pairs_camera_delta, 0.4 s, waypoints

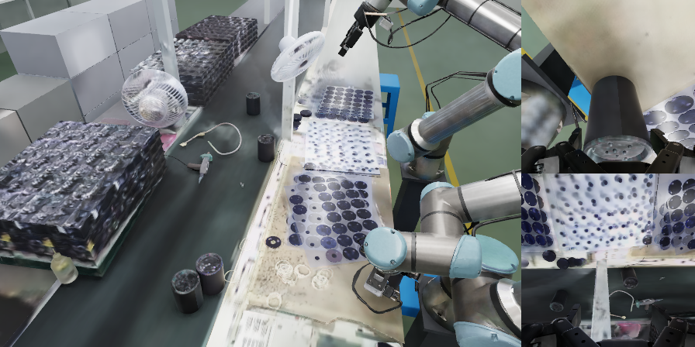R 287 -436 1210, -47 63 62, -24 58 -77, 88. L 346 236 890, 38 32 86, -78 -39 49, 88. Camera 812, 0 -79 -61

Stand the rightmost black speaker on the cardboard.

L: position x=-1 y=-39 z=-30 rotation rx=+0.0 ry=+0.0 rz=-0.1
